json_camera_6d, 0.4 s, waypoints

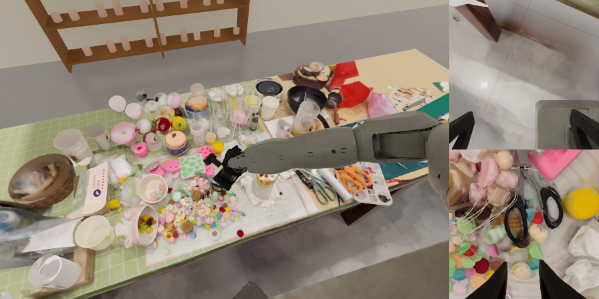R -2 130 866, -19 47 86, 61 -63 48, 29. L -359 579 607, -30 28 91, 76 -51 40, 89. Base. Head -40 54. Camera 861, 2 -60 -80
{"right": {"position": [-0.002, 0.130, 0.866], "rotation": [-0.768, -0.619, 0.165, 0.611, -0.630, 0.479], "gripper": 0.029}, "left": {"position": [-0.359, 0.579, 0.607], "rotation": [-0.579, -0.813, 0.059, 0.759, -0.512, 0.402], "gripper": 0.089}, "base": [0.000, 0.000, 0.000], "head": [-0.696, 0.936]}

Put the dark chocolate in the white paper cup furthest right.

{"right": {"position": [-0.001, 0.152, 0.883], "rotation": [-0.779, -0.601, 0.180, 0.601, -0.632, 0.489], "gripper": 0.030}, "left": {"position": [-0.359, 0.579, 0.607], "rotation": [-0.579, -0.813, 0.060, 0.760, -0.512, 0.401], "gripper": 0.089}, "base": [0.000, 0.000, 0.000], "head": [-0.696, 0.935]}
